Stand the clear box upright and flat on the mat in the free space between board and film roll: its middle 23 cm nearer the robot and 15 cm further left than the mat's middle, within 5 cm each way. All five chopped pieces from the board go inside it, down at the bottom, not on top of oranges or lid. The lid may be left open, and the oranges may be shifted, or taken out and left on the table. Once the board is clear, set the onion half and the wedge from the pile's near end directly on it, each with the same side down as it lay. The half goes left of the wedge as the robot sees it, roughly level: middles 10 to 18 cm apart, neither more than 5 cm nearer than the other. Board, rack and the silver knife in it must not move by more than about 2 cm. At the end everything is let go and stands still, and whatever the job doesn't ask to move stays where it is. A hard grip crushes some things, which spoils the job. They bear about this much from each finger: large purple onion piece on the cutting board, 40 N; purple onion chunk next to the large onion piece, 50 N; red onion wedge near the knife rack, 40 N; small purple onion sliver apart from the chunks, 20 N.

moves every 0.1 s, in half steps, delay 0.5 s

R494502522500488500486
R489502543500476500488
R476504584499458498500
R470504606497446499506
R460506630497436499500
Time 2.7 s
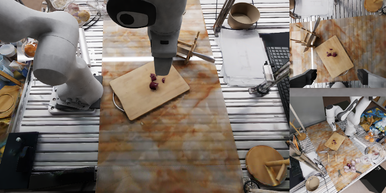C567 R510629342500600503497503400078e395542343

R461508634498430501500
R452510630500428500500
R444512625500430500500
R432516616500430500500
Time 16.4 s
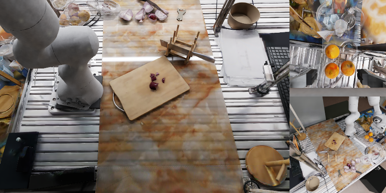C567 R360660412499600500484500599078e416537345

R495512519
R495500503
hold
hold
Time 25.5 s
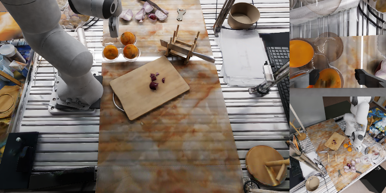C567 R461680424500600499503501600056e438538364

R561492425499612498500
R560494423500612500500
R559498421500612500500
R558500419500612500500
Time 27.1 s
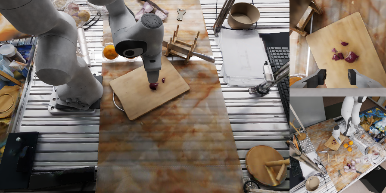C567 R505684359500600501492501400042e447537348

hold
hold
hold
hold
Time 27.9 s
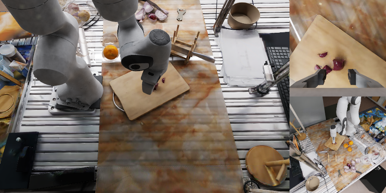C567 R509687351500600500457500410042e455539345

R508560493500494500500
R506560494
R503538501
R501522502
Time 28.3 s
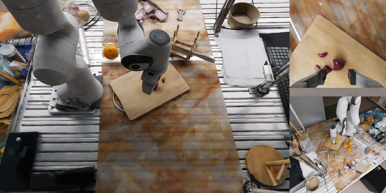C567 R509688351500600500458500409042e459541345

R503506501
hold
R502502499500498500487
R500502500500498500487
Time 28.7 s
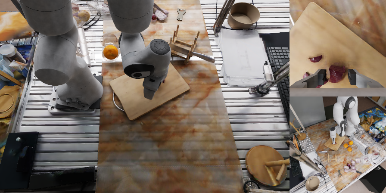C567 R510699350500600500461500408042e470546345

R500502500500500500493
hold
hold
hold
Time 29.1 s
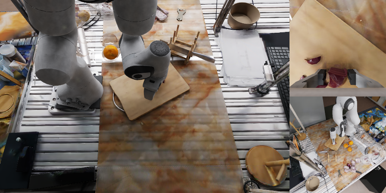C567 R510700350500600500461500408037e473548346

R500478500
R500458500
R491436508
R481432515
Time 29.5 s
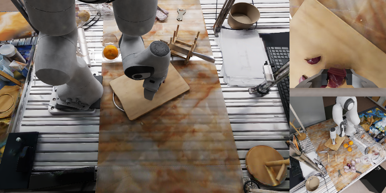C567 R510700350500600500461500408031e472547345

R474450524
R473466526
R484488516
R493496504
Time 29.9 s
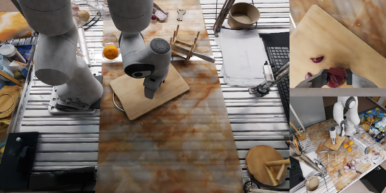C567 R510693350501600500461500408031e465544345

hold
hold
hold
hold
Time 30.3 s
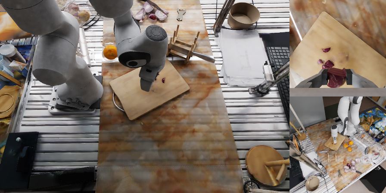C567 R506686355500600500461501408031e452538346

R494492517498490501500
R487486535497480499500
R475474569495466498500
R462470588493454499500
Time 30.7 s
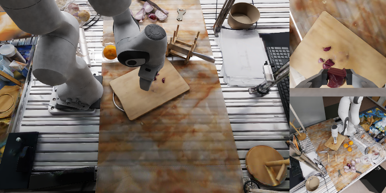C567 R506686355500600500461500408031e451538346

R450470606489444501500
R443470610489438501500
R432480607489436501500
R423486605489436501500
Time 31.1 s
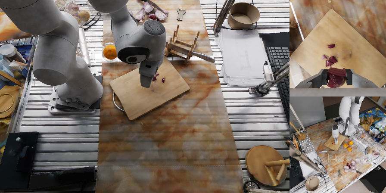C567 R504683362501600499475499403031e446537348

R410496594489436504500
R406500585489436504500
R400508572489438504500
R398514568490440506500
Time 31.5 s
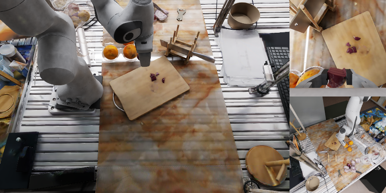C567 R492678385502600492521492403031e435536353

R415526552490454506500
R436530541492466507500
R471542518495480503500
R491550508498492501500
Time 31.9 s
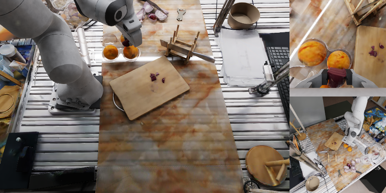C567 R472678403505599486565486425031e430536356

R503554501
R503552501
R502538503
R498530501
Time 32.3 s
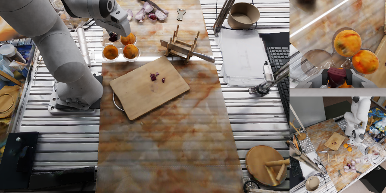C567 R457684412505598481583485447031e436538362

R498514501
R501506502
hold
hold
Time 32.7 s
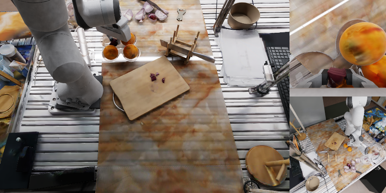C567 R458694412505598481584485448031e452542369

hold
hold
R499500498502502499511
R499500498500500500511
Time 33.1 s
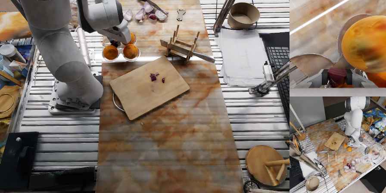C567 R458696412505598481584485448031e455545371

R499498498500500500509
hold
hold
hold
R500478500
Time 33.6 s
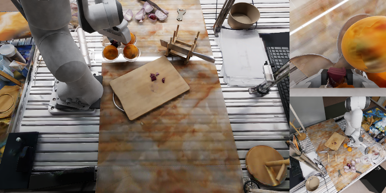C567 R457696412506598481584485447040e455545371

R500456500
R505432497
R503428494
R529442482501494502488
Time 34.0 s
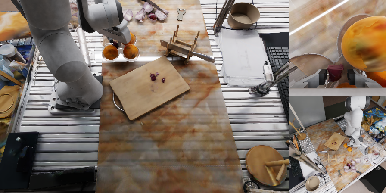C567 R457696412506598481584485447040e452543370

R551454472505490504488
R589474446507486508493
R608482430508482507509
R621492416510480506500
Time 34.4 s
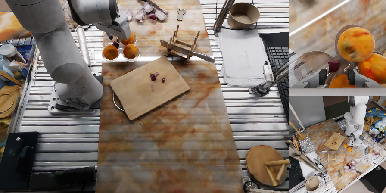C567 R458685412506598481583485447040e440539363

R619496413510480506500
R612504410508480507500
R608512407509478504500
R604524403509480504500
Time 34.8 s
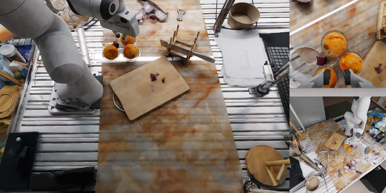C567 R474678402504599485589489456026e429536356

R600532400509480504500
R588540412507482505500
R581542423508484502500
R551534448505488502500
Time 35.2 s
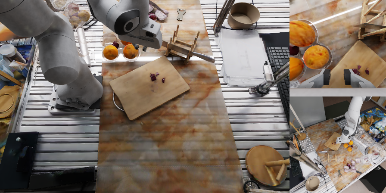C567 R497678383502600492595496469026e438536352

R536522466504492500500
R515508489
R506502499
hold
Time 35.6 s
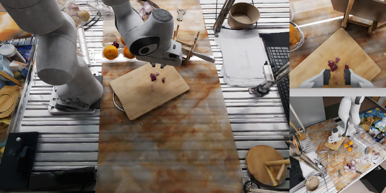C567 R516685364500600498598500482026e454539348

hold
hold
hold
R497522499501490502500
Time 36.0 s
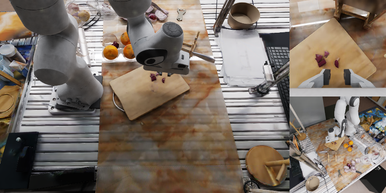C567 R520688359500600500599500486026e462542346

R494544497501480502500
R496560497500486500500
R503558496499494498500
R504536503
R503522501
R503506496
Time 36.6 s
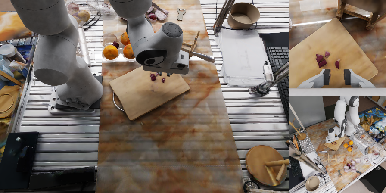C567 R519692360499600500600501493026e465544347

hold
R501500502500500500486
R501500502500500500486
R501500502500500500493
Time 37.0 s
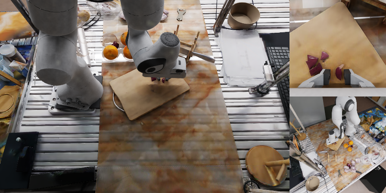C567 R519700359499600500600501495026e475549348

R500502500500500500505
hold
hold
hold
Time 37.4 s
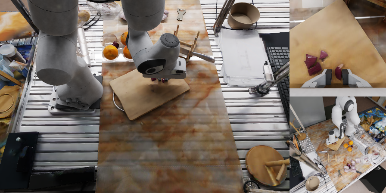C567 R519700359500600500600500495007e475550348

R500478500
R500458500
R490436506
R479432512
R470450519
R470466519
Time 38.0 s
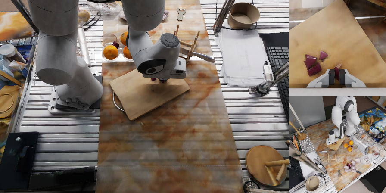C567 R519700359500600500600500495009e472548348

R483488510
R494496501
R500500496
hold
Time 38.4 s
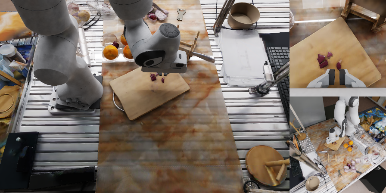C567 R517687362500600500600500495009e462542347

hold
hold
R511504491501500502518
R521508484501498502518
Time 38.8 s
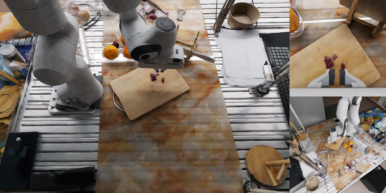C567 R514686363500600500600500495009e457540347

R528512480501498502511
R524512482
R513506490
R505500497
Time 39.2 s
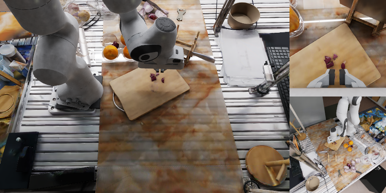C567 R515686362499600500600501495015e458540347

hold
hold
R496520500499496498500
R494540501499492498500
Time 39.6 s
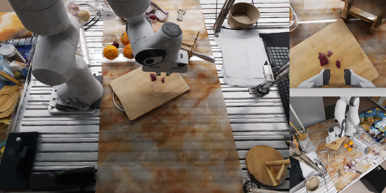C567 R519688359499600501600501496027e462542346

R496558500499494498500
R502556499
R506536499
R503522501
R502506499
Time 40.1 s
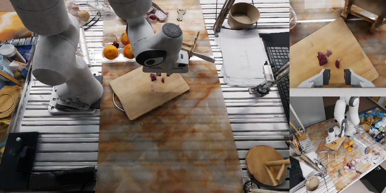C567 R518691359499600500600501499027e465544346

hold
R502500499500500500485
R502500499500500500485
R500500500500500500495
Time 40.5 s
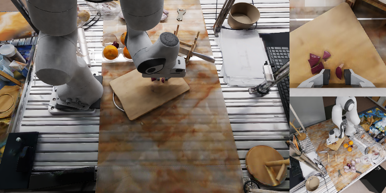C567 R518700359499600500600501500027e474549348

R500500500500500500505
hold
hold
hold
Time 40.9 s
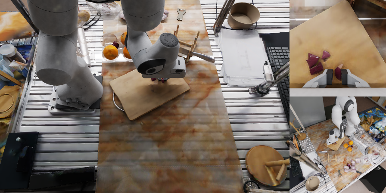C567 R518700359499600500600501500006e475550348

R500478500
R500458500
R490436506
R479434512
R471452521
R471466521
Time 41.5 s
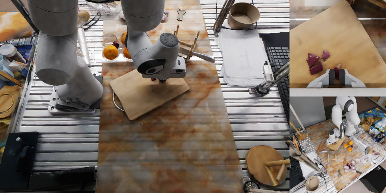C567 R519700359499600500600501500008e472548347

R482486513
R495496503
hold
hold
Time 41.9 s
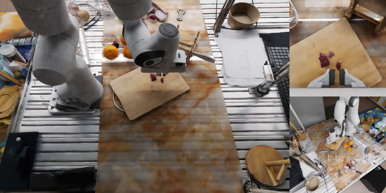C567 R516687361500600500600500500008e461542346

hold
hold
R509506491500500500519
R520514482500500500519
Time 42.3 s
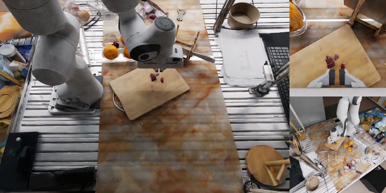C567 R514686363499600500600501500008e456540347

R524518477502500499511
R523518480
R510508490
R503502498
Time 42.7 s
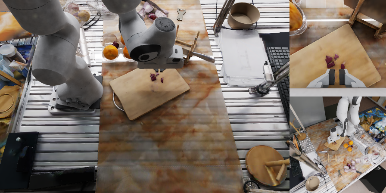C567 R514686363499600500600501500016e458540346

hold
hold
hold
hold
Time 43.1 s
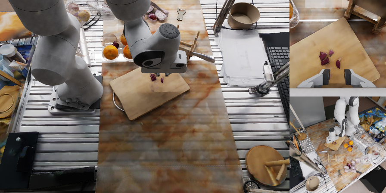C567 R518689359500600501600500500028e462542345

R500520500500498500500
R499542503498494501500
R501560502
R504558500
R505536497
R503522498
R502508499
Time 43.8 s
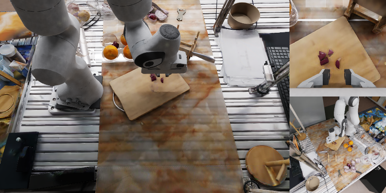C567 R517692359499600500600501502028e466544345

R502504499
R502502499500500500485
R502502499500500500485
hold
